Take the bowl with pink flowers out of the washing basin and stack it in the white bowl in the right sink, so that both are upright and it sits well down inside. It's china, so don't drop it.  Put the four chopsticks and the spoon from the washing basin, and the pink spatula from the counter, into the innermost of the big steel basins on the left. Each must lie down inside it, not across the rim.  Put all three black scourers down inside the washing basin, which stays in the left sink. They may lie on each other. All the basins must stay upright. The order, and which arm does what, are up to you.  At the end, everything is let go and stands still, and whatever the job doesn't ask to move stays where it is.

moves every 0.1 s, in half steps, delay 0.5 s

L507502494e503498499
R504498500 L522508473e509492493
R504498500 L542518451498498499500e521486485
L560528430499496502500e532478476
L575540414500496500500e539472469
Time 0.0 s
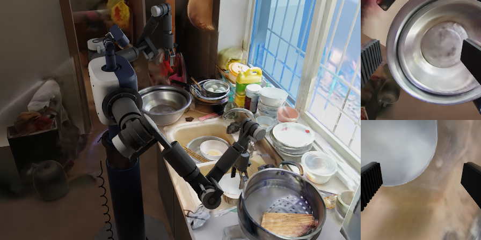C534 R571799555497600496536498407074e531765513 L483733743502600500540499408074e443710774

L583552405503496499500e543468464
L586564404503494499500e546466458
L586572408503492497500e545466454
L580578419506492496500e544466451
L578580429509494495500e543466449
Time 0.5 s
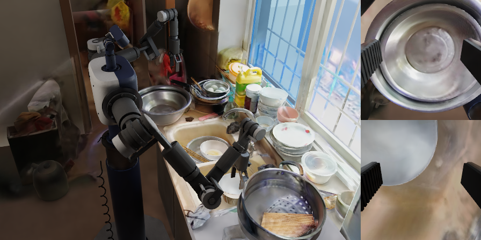C534 R571799555497600496537497407074e531765513 L494739731502600498542498409074e447707770

L570578443509494495500e539470449
L560570456508496492500e532474455
L549558471508498492500e524480463
L535542480506498496500e519484471
L519524486e512490481
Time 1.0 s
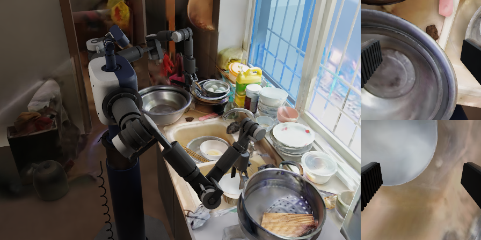C534 R571799555497600496537497407074e531765513 L518758707505600501549498413074e458699760

L507506494e505496493
hold
L497498497
L497498497
L498496495
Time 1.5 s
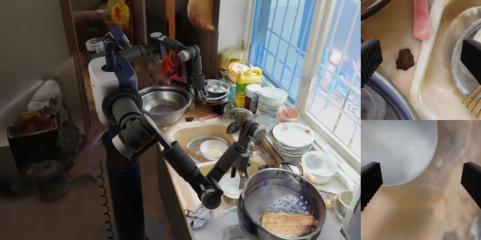C534 R571799555497600496537497407074e531765513 L532774699511599507552500415074e465694750

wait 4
R487498525503508499500 L503528503501500498474
R476494551505518498500 L507558505501500498474
R460490590508528497500 L506596507499502502482
R447488616510536498500 L510618508
R438486632514536497500e471516594 L504604510
R439486635514538497500e467512590 L501578507
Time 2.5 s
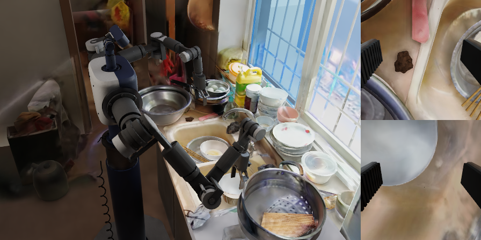C534 R570799556497600497533498406074e530766517 L533775698512599507552500415067e466696749

R441486631512536496500 L501552503
R437486634512536496500 L499536502
R435490635512538496500 L500518500
R435492635512538496500 L500506500
R442508623512532498500e446502566
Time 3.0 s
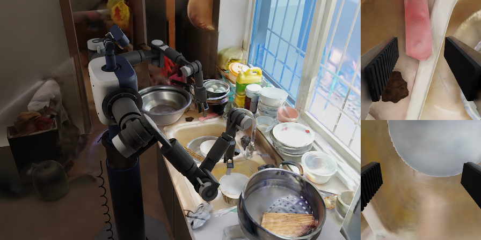C534 R559796580500600505502505400074e524770534 L536797700512599507551500414046e466706749

R449524611511528500500e454504543
R471544568504516500500
R485554537
R495536513
R496512500e508502486
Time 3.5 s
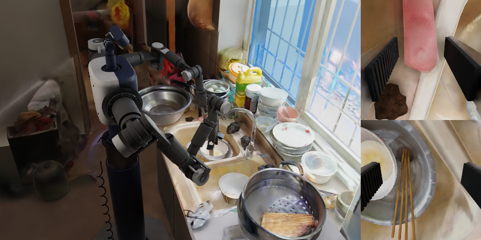C534 R544794617509598515463517409074e510772558 L536803701512599507552500414046e466710748

Re514500488
R503502497
hold
hold
hold
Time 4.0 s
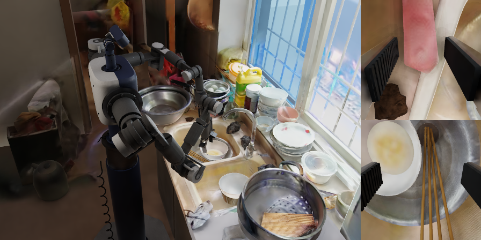C534 R539802627510598517456519412074e503774561 L536803700512599507552500414046e466710748

R504528506497502501464 L500500500500500500460
R508558512495502502464 L500500500500500500460
R504570510497500503473 L500500500500500500465
R503570508497500501493e505510472 L500500500500500500466
R500554504497500501505e513506473 L500500500500500500466
R505536498 L500500500500500500466
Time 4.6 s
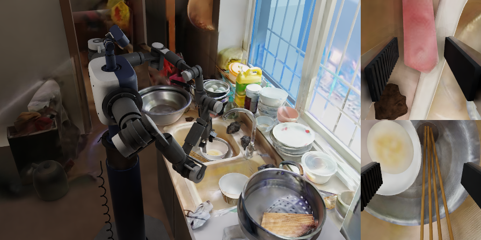C534 R540803627510598516456519412070e505774560 L536803700512599507552500414041e466710748

R504516502
R500504500
hold
hold
R500500500500500500464 L500482494
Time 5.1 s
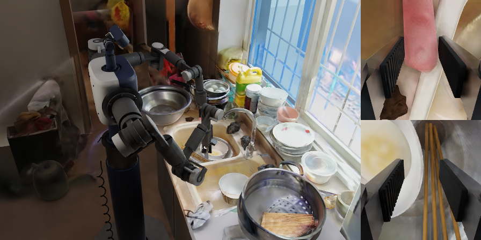C534 R542818630509599514455516412036e504776556 L536803700512599507552500414034e466710748

R500502500500500500464 L500462485
R500500500500500500476 L501434466504494510490
R500500500500500500495e515496489 L501412451507490520490
R500500500500500500495e519494486 L490394437508482516490
R504500495500498500495 L468388437509474515490
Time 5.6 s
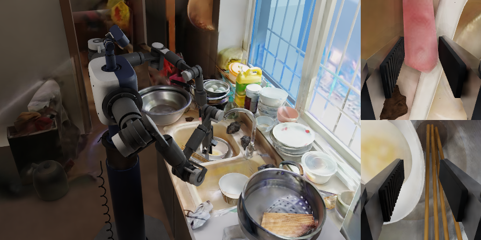C534 R542819630509599514455516412025e504776556 L536803700511599507551500414034e467708746

L438394461511464511490
L417404485513456505490
L396432515513452505490
L385460532512448503490
Re517494490 L378494542507448505490
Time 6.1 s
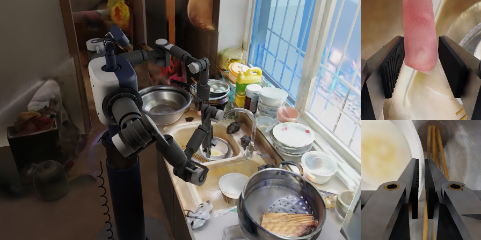C534 R542819631509599514456517412006e506776554 L532784691497599513561512422034e473698735

Re519492491 L377518546502448505490
L384544544499450508490
L389560542495452511490
L392574541495452511490
L393582538495456511490
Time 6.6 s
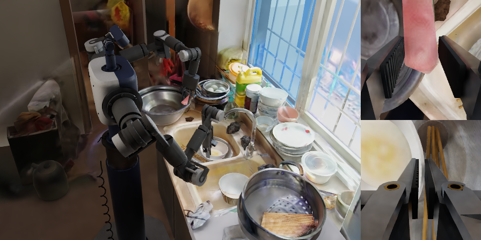C534 R542820631509599514455517412006e507776554 L503767692482597518590524464034e469688741

L414584529496466509490
Re514494493 L437582521497476507490
Re516494492 L463564511498488504490
L483546504
L492524494e498510499
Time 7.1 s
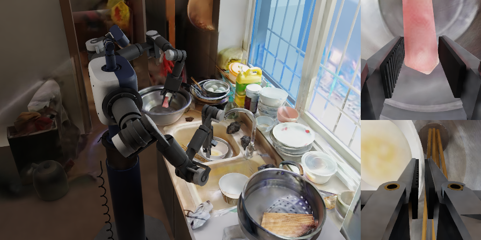C534 R542819630509599514456517412006e508775553 L474782701468595503595531507034e456698762

L496506500e503488499
Le504482500
Le504478500
Le504478500
Le504478500
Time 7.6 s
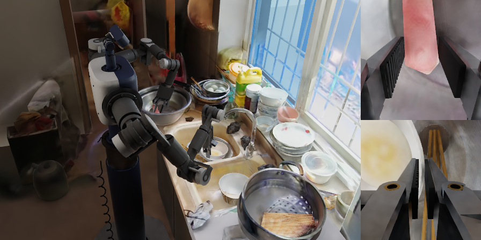C534 R542819630509599514456517412006e510774552 L466796704466594499593534516034e447711770

Le504478500
R500486500 L500500500500500500519
R500474500 L500500500500500500519
R502452496 L507472499500502500518
R502434490500498500495 L512446496500502500507
R507416468501492498495 L538420472497522492500
R513404449501486498495 L559400453493542486500
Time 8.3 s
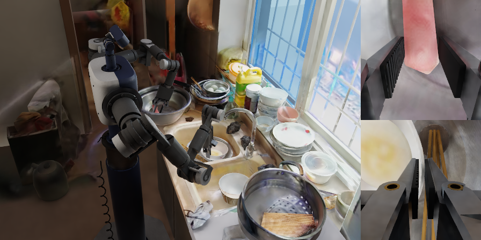C534 R542819630509599513456516412006e511774552 L465797704466594499593534516034e447711769

R523406434503486499495 L574402431490556478500
R528410427503486499495e564464455 L579414420490564476500
R539420417503486497495e568460442 L583438407491570479500
R549428410502484496495 L586458397491572479500
R552450402501486498495 L586486393493572482500
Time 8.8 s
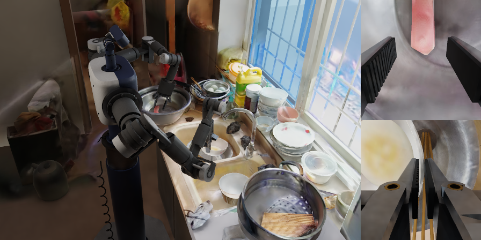C534 R541804624507599513460515410005e517770552 L470784701468595501595532505050e451706766

R555466395501490498495 L587508391494572484500
R554484388501492498495 L581536395494572484500
R555494384501492498495 L576556402492572484500
R555502375498494499495 L568576409489570485500e518564451
R549506378498494499495 L566590415489570485500e511572463
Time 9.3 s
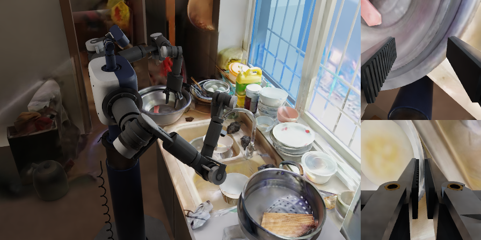C534 R549784603504599516474516405005e531761539 L491768679489599505582512444050e467695747

R541516381498496499495 L559596423489566485500
R537524381500496500495 L558600424489564485500
R526538402e466488390 L553604431490558487500
R520548422e464490409 L549608436491550490500
R509546452497500501495 L531592457495530496500
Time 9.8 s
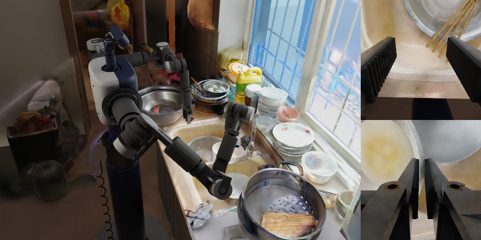C534 R562781573503598518485518403005e538753505 L515782651509599496521494402050e475705729

R501540477 L515574476498510499500
R499522493 L505540487
R499506497 L499514497
hold
hold
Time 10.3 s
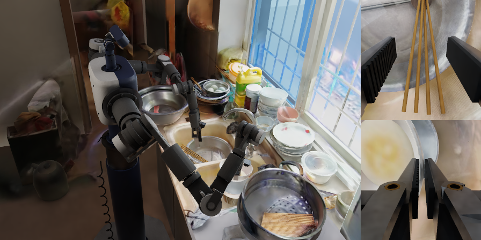C534 R569789553503598518488518402005e532752482 L529805635516597482473486405050e476719722

hold
R501522503507498499495 L500528494500504500508
R502544505515498495495 L502558490500506500508
R498558499512500498495 L502568490500504500506
R495562496509502499495 L505568489
R494552498 L502550490
R493540495 L501536492
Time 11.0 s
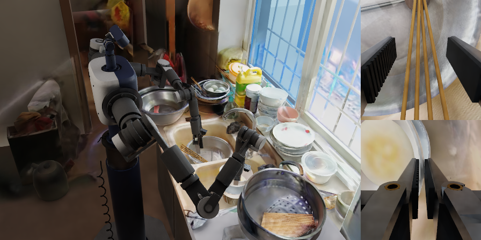C534 R569794552503598521489521403005e527754478 L530814633516597480469486406052e475725718

R496526498 L500518496
R498522499 L498506499
R498516499e499492491
R498512499e502490490
R499506497
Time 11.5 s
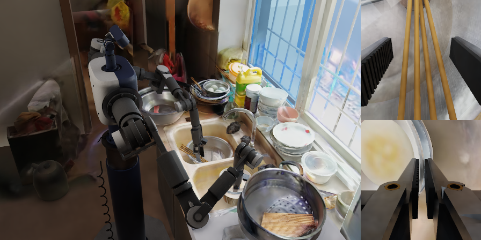C534 R569806552505596528489528405005e519758472 L532827630515597480467486407057e474731714

hold
hold
hold
R500500500500500500540 L500500500500500500460
R500500500500500500540 L500498500500500500460
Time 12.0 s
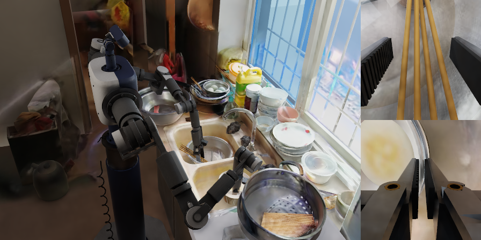C534 R569810552505596528489528405005e517759471 L532829630515597480467486407057e474732713

R499476497500500500540 L500498500500500500460
R500452494500500500540 L500498500500500500473
R527430507495494496530 L500494500500500500481
R549420523490488492519 L499492502500500500481
R576420551489484485506 L499492502500500500481
